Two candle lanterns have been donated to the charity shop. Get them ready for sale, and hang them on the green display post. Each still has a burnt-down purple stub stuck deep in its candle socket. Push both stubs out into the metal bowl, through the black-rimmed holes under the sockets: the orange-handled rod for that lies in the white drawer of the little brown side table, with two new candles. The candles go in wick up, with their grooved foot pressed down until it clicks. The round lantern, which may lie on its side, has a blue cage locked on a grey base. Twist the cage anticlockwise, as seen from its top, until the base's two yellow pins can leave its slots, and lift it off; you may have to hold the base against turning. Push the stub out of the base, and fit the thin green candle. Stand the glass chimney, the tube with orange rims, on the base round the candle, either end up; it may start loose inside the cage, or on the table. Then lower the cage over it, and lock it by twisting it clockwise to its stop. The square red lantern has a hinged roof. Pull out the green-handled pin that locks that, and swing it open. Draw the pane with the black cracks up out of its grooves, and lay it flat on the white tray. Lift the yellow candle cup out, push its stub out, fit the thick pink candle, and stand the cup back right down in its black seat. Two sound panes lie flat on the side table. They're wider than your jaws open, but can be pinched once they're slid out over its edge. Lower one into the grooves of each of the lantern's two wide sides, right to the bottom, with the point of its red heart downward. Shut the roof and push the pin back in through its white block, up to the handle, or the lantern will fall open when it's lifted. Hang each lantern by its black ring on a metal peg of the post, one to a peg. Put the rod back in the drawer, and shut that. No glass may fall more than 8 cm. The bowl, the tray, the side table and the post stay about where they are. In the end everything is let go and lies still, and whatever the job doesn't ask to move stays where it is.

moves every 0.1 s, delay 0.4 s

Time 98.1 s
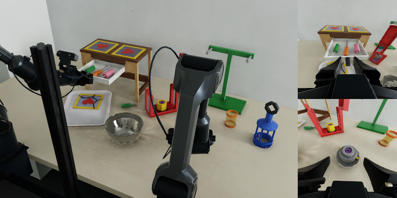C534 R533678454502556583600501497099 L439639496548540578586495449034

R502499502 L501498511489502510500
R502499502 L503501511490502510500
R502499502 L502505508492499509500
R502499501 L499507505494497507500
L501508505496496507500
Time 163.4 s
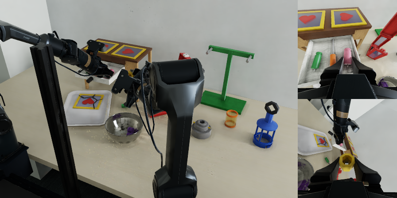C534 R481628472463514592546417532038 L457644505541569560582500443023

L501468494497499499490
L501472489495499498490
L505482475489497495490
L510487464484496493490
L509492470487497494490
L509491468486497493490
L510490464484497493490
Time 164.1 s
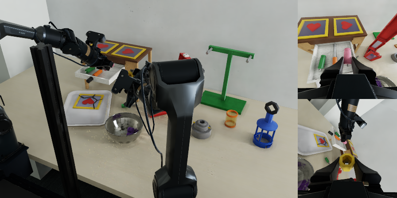C534 R481628472463514592546417532038 L457635504541570558583497444023

L508490471487498494490
L509488468484498493490
L509487464482497492490
L510484457478497491490
L511482454477497491490
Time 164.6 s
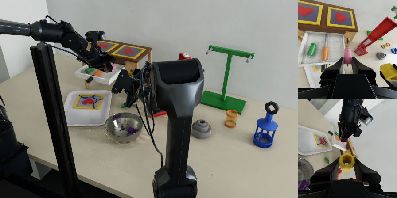C534 R481628472463514592546417532038 L461631492545577546585479452023

L511481455476498491490
L510481456475498491490
L510481457475498491490
L510482460477498492490
L508485469483499494490
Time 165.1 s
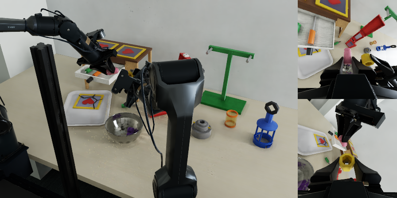C534 R481628472463514592546417532038 L465626478551582527584459464023

L508487475486500494490
L508489479487500495490
L508490480488500495490
L506492485491500497490
L506496490493500498490
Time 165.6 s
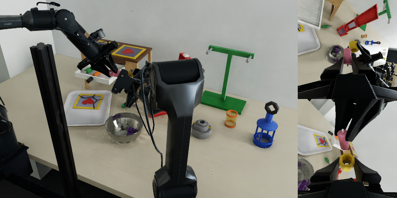C534 R481628472463514592546417532038 L469620463560580503579442483023

L505498494495500499490
L506502498496500499490
L506505501
L506506503
L506506505
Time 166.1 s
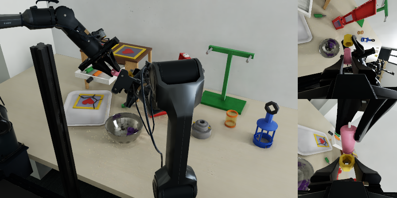C534 R481628472463514592546417532038 L472616458564577495576436490023

L506504506
L505502504
L504500503
L503499502
L503499502
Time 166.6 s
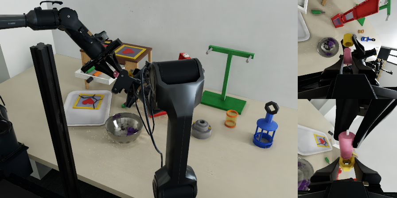C534 R481628472463514592546417532038 L473618459563577492577436492023

L503499502
L503499502
L502500502
hold
hold
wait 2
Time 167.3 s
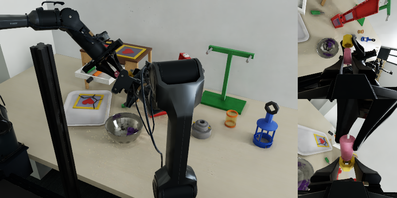C534 R481628472463514592546417532038 L474619459564577492576436491023

hold
L501502502
L503504503
L504505505500501499490
L503503504
L501501503
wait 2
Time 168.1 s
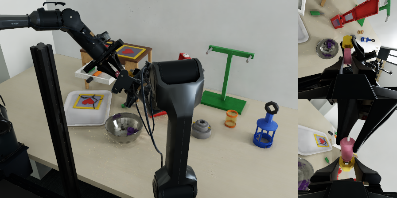C534 R481628472463514592546417532038 L475620461564576492576436491023

hold
hold
hold
hold
hold
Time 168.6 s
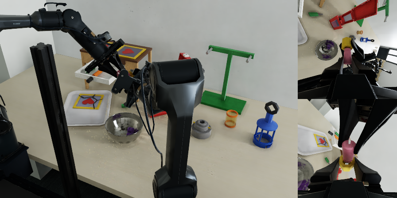C534 R481628472463514592546417532038 L476620461565576492575435491023

L500502499
L500502499
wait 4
L501501501
L502502502
L503502502
L503502503
L503501503
L504501504
L503500504
